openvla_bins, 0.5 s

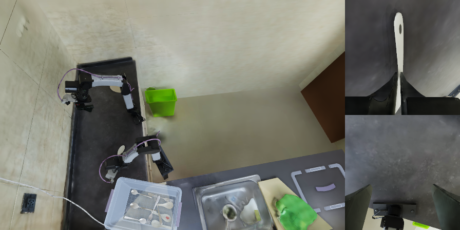R -586 -60 1235, -40 63 66, -52 -75 41, 87. L -420 334 1346, -53 23 82, -78 -52 -35, 4. Camera 1363, 0 -46 -89

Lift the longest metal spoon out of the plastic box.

128 128 128 128 128 128 255 130 118 109 128 128 127 89
